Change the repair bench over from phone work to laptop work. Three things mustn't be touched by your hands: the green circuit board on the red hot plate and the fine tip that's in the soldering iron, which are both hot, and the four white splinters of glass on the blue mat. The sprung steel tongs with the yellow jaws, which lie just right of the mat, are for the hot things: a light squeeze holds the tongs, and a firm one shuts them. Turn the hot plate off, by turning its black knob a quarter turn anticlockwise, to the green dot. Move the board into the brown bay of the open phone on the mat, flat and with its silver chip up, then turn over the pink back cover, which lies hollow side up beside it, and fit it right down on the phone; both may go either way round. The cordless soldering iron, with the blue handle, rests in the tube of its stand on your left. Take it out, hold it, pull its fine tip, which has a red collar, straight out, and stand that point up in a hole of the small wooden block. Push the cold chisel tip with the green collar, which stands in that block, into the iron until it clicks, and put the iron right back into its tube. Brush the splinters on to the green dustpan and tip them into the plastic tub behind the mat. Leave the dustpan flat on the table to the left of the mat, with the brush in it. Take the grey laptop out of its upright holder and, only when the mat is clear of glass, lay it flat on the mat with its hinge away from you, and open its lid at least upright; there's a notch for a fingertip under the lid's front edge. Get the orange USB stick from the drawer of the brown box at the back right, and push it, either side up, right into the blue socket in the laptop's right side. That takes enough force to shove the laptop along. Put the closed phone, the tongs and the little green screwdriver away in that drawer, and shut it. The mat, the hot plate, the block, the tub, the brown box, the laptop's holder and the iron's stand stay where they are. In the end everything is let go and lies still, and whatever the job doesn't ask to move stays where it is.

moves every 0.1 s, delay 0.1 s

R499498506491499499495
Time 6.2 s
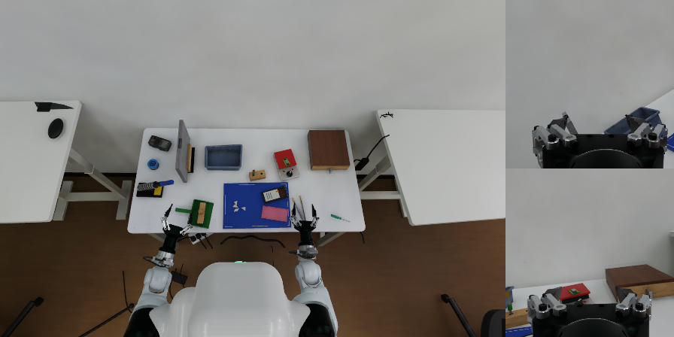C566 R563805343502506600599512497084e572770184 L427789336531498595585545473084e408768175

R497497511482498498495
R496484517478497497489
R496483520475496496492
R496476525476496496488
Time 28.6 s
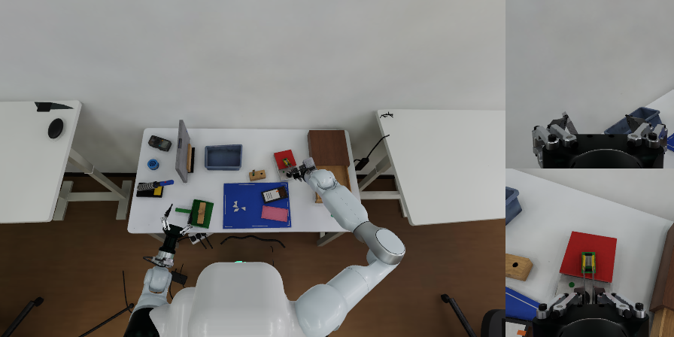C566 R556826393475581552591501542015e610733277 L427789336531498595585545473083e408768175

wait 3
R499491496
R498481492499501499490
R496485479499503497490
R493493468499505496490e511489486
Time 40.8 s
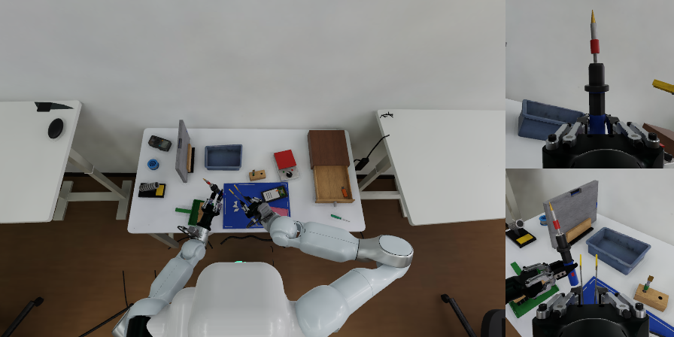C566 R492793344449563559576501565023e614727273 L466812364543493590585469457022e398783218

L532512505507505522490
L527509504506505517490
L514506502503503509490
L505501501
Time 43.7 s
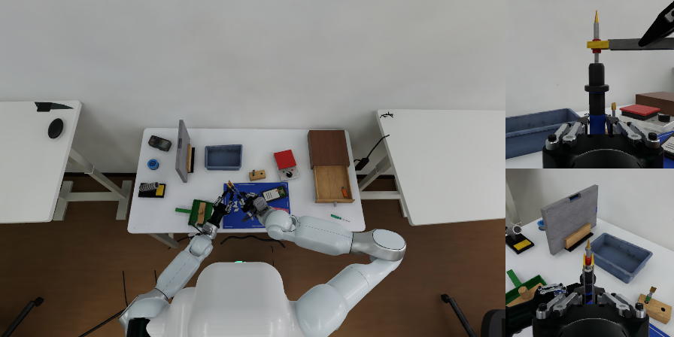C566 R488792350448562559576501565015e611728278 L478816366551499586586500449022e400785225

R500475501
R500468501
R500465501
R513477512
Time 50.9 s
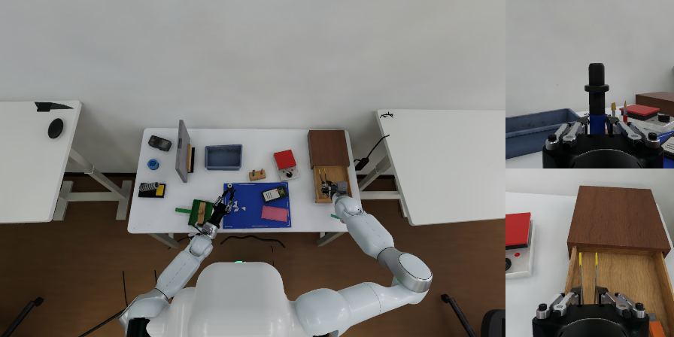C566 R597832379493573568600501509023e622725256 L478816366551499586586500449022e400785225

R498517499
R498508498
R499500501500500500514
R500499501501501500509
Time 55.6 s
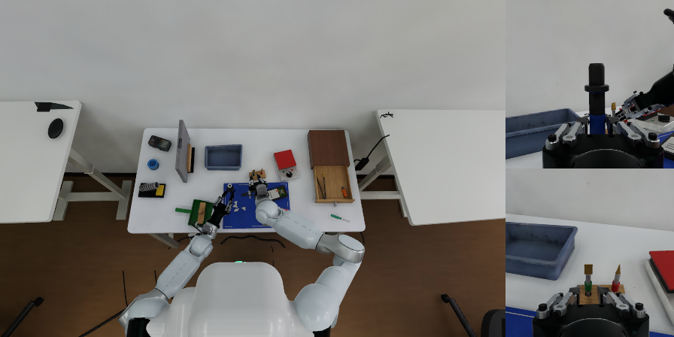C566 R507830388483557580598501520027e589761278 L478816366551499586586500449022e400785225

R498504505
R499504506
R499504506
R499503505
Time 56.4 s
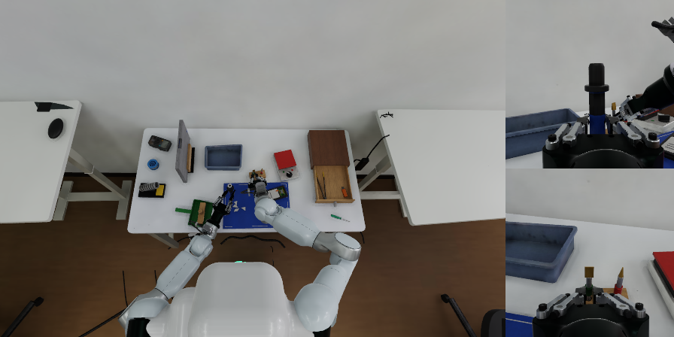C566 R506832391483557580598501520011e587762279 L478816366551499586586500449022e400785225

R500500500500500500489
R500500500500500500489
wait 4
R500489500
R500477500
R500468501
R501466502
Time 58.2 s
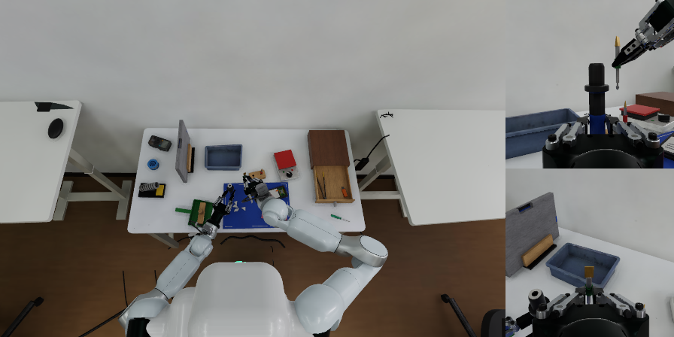C566 R494798373459557571587502548012e603748275 L478816366551499586586500449022e400785225

R477463478501482500490
R480473486502488500490
R477491494501494500490e494488518
R472503499501497500490e487494524
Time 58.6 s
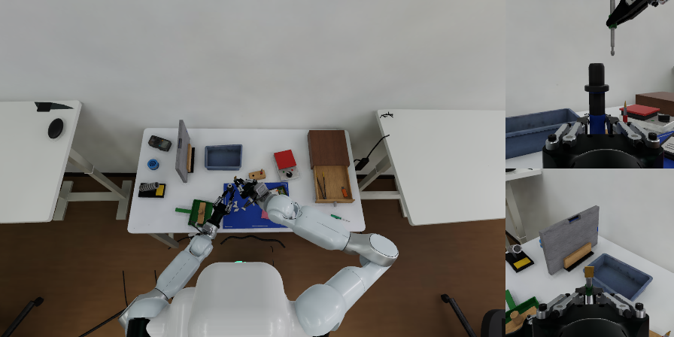C566 R483783362442557558571502570012e607740277 L478816366551499586586500449022e400785225

R481504501
R491499501
hold
hold
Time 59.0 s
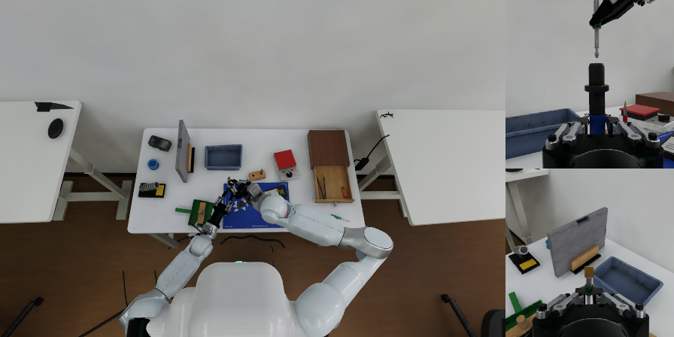C566 R477784362440557557570501572012e604738282 L478816366551499586586500449022e400785225

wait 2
R500503500
R500506500
R500506499
R500507498e501491505
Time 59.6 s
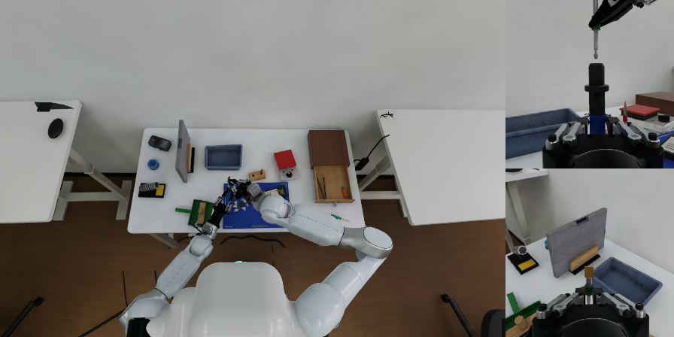C566 R477785362440556557570501571012e604738282 L478816366551499586586500449022e400785225

R500508499e501489506
R502507501
R502503501
hold
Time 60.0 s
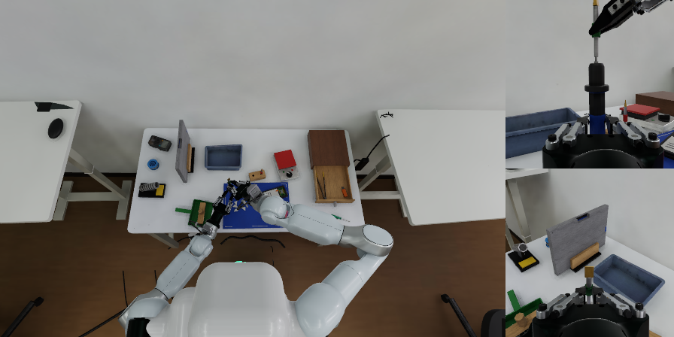C566 R477788362440556557570501572012e604736283 L478816366551499586586500449022e400785225

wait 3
R501504500
R500508500
R501508500
R501509499
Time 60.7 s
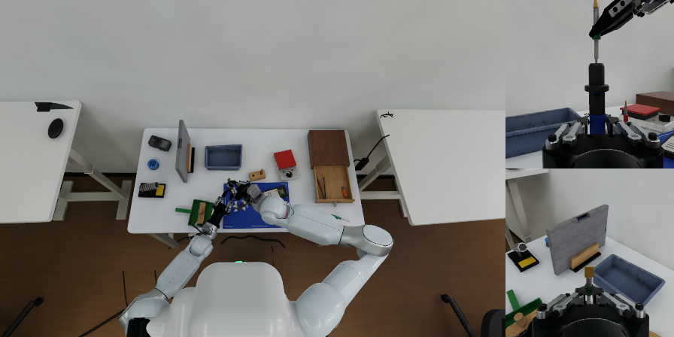C566 R477789362440556557570501572012e604736283 L478816366551499586586500449022e400785225

R500508500e499495504
R500508500e499494505
R500505500
R500505500
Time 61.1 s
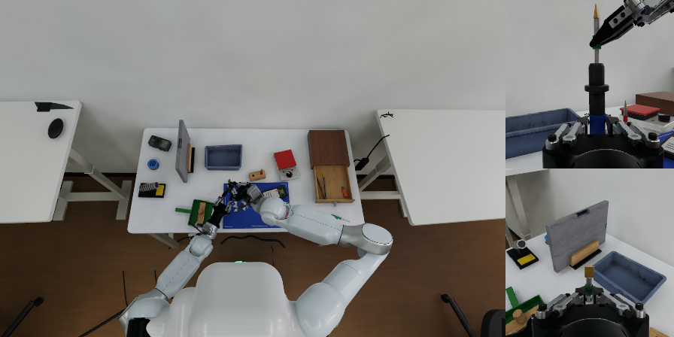C566 R477791362440556557570501572012e604735284 L478816366551499586586500449022e400785225

R500506500
R500507500
R500505500499500499514
R500503500499500499514
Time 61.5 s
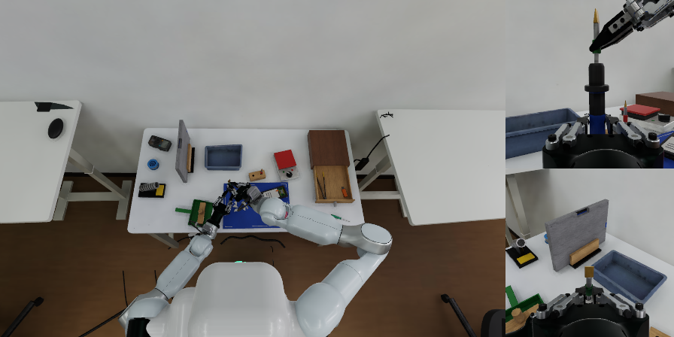C566 R477793362440556557570501572012e604735284 L478816366551499586586500449022e400785225

R500502500500500500512
hold
hold
R501502499
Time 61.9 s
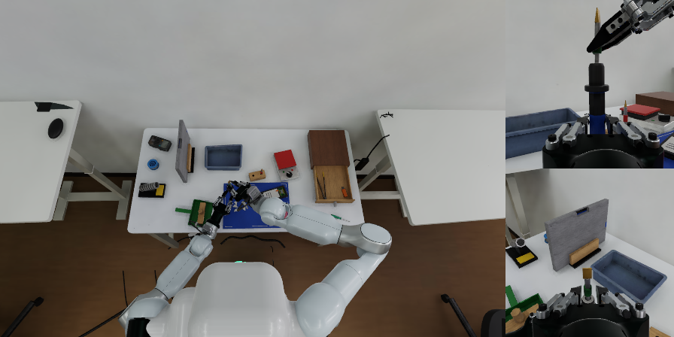C566 R477793362440556557570501572024e603736284 L478816366551499586586500449022e400785225

R500501499
hold
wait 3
R506495495
R511490490
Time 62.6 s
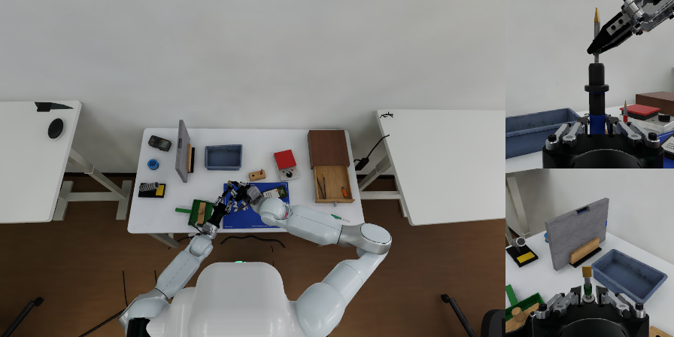C566 R477793362440557557570501572024e604735284 L478816366551499586586500449022e400785225

R515485486 L488496498497498492490
R517482486 L477491497494496483490
R522490488510497496506 L466489496492494477490
R527500490519493493506 L463487495492493474490
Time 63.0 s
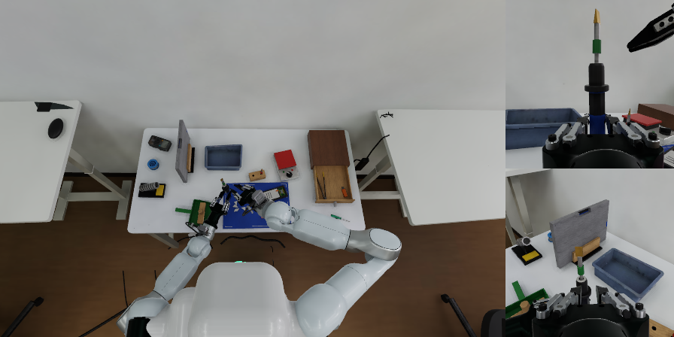C566 R482788357440555558569499573025e609732278 L473814365547495588586482453022e399784222

R531511486522491492511 L462486494491493473490
R534514485523492491508 L462486494491494473490
R536515484523492490511 L462485494491494474490
R534515484523491490507 L462485494491494474490
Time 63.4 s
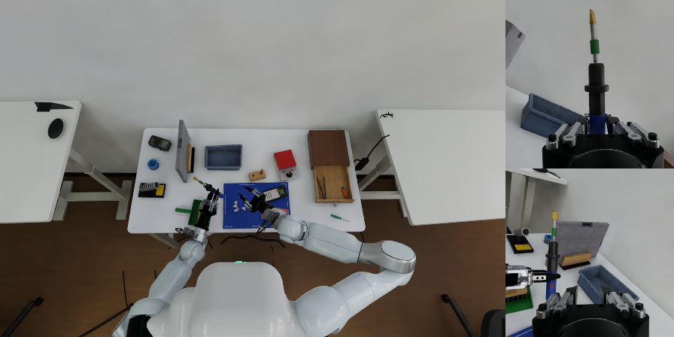C566 R492788353436539567557465575036e617728267 L458809363536490593575444465022e397782213

R536515487523492490511 L464484495492494473490e503495475
R536516487523492490508 L464485496492494473490e506496476
R536515487524492490511 L468487499492494472490
R536516488524492490508 L472487502493494473490
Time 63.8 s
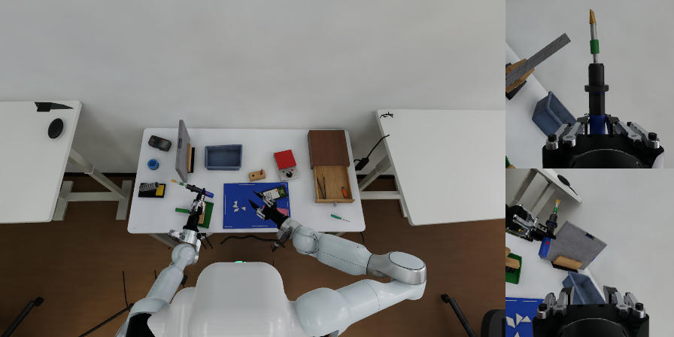C566 R504790347430521569541433562048e621725258 L444804361524490597548415480022e398780205

R535516487523491490511 L477488506495494472490
R534515488524491490508 L480490509495494472490
R534514489524492491511e500507491 L485492513496495472490
R532514488524491491508e499510494 L488492516497495471490
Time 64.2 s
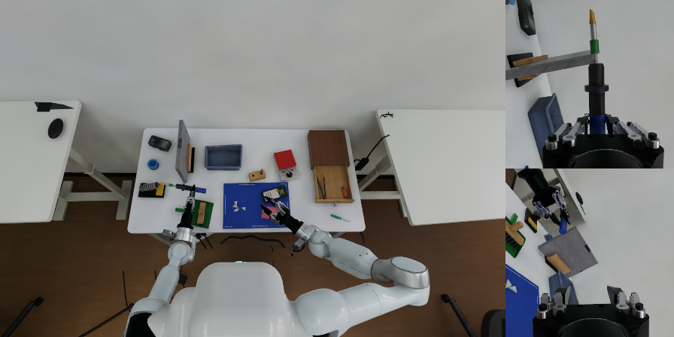C566 R516792342423505563524410537061e622725254 L435800363512491599511401490022e404782202

R532514487524491491511 L490493519497495471490
R531514488524491491508 L491495521497495471490
R530512490525491491511 L491495520498495473490
R529511490525491490507 L492496519498495474490e509507516
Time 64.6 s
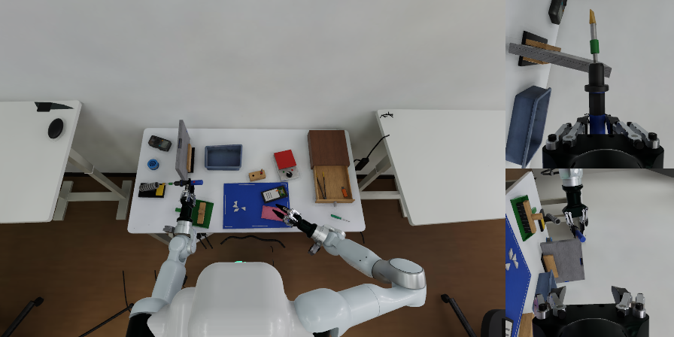C566 R528795336414493551510401504073e622728254 L432798370501492600469405493022e412786205

R524510492521493492509 L485503512498497485490e490500512
R520508495517494494505 L481509505
R510505498509496497500 L475515501
R503502502503499499500e499505497 L472515501
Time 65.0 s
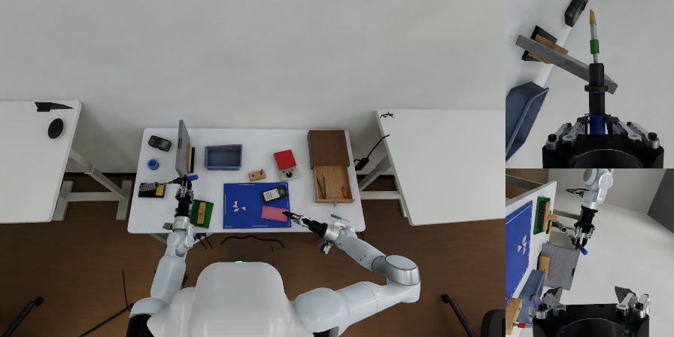C566 R538798331409489539501403477082e620732256 L427799374497494600453412493022e412787209

R498499502e500504495 L467518501e480494503
L463521501e479494505
L462522502
L463521502
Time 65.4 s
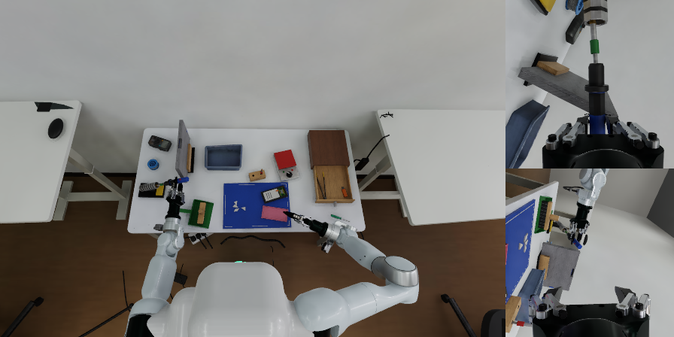C566 R538799332408489539501403475082e620733255 L416805374497494600453412493022e406785209

L467517502
L472515502
L475513502
L475513501
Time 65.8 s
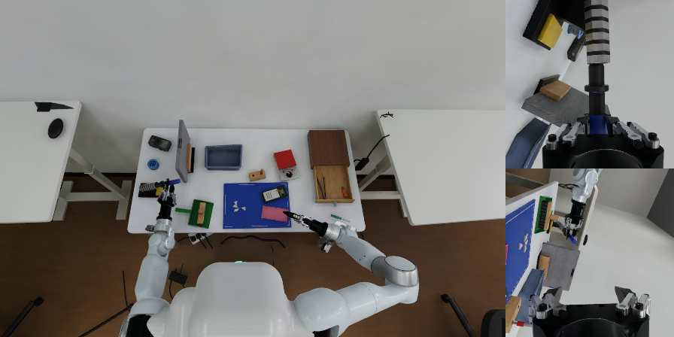C566 R538799332408489539501403475082e620733255 L404812375497494600453412493022e402784211

L483511500
L493505500
L498502500500500500528
L498502500500500500528
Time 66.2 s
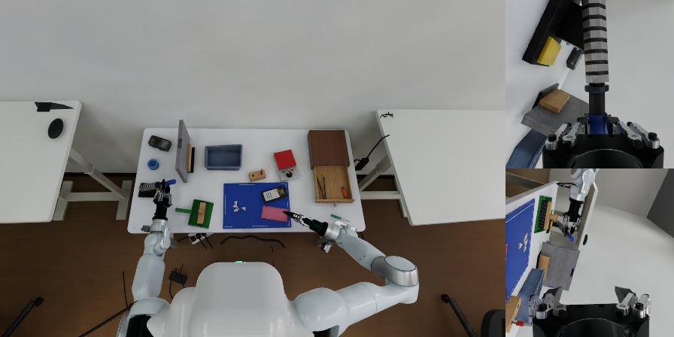C566 R538798332408489539501403475082e620733255 L399815375497494600453412493023e400783213

L499501500500500500525
L499500500500500500508
hold
hold
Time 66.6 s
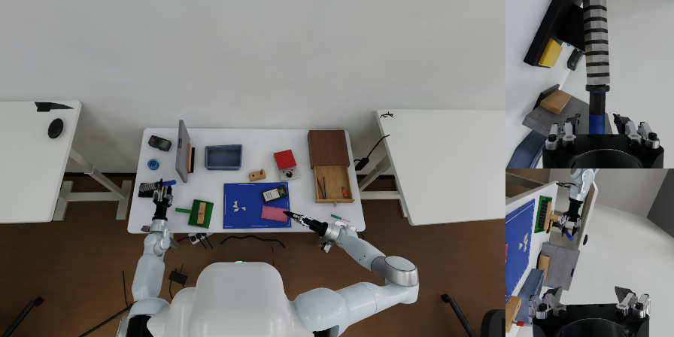C566 R538799332408489539501403475082e620733255 L398815375497494600453412493049e400783213

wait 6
L500500491
L500499482
L499501473
L499500470
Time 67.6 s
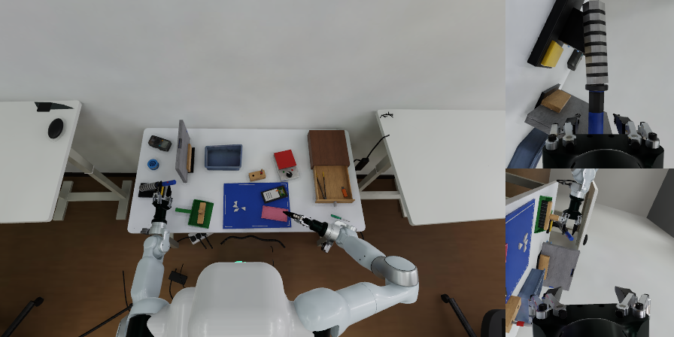C566 R538799332408489539501403475082e620733255 L398815370497494600453412493049e400782209

L515498480506506507500
L532495490511512514500
L541500495512515517500
L543499496514516518500
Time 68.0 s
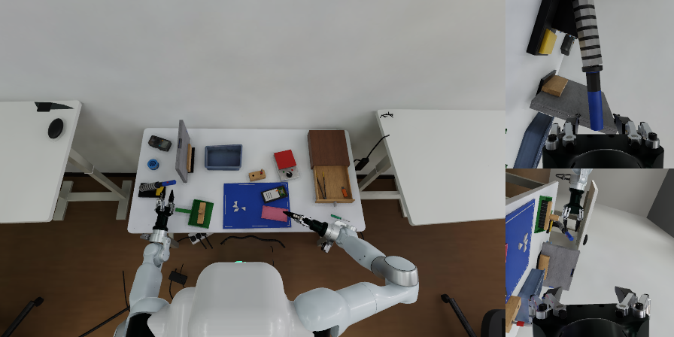C566 R538799332408489539501403475082e620733255 L406812363509483598465407487049e397780206

L544499496514516518500e495503523
L543499496514516518500e494503525
L542498496515515518500
L542498497514515519500
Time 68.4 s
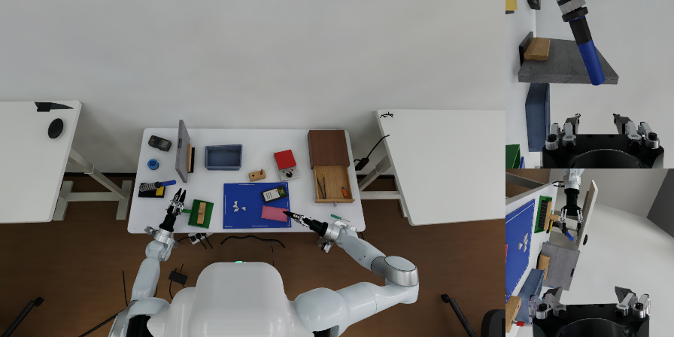C566 R538799332408489539501403475082e620733255 L424810362538468587486405472049e394781215

L544498497514516519500
L543496497515516519500
L543496497515516518500
L543496496515516518500
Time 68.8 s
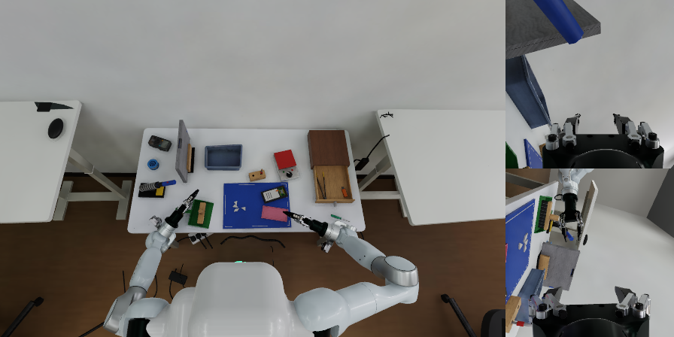C566 R538799332408489539501403475082e620733255 L442808360565466568503412453049e390780228

L544497496515516519500
L544498495515516519500
L546500493516516518500
L546503492516516518500e503497529
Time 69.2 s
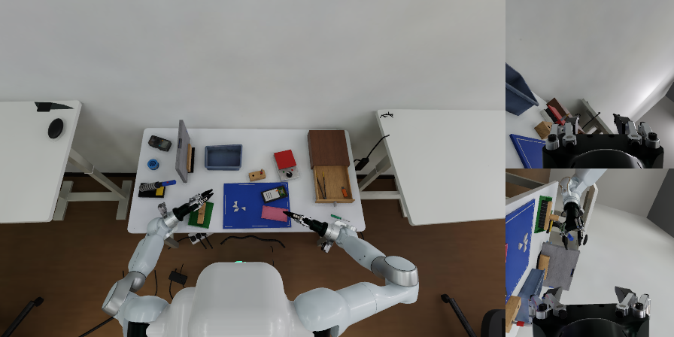C566 R538799332408489539501403475082e620733255 L460807358586475544513426433049e387777240

L548507490515516519507
L549507490516516518507
L552509488516517518510
L553511487516517518506
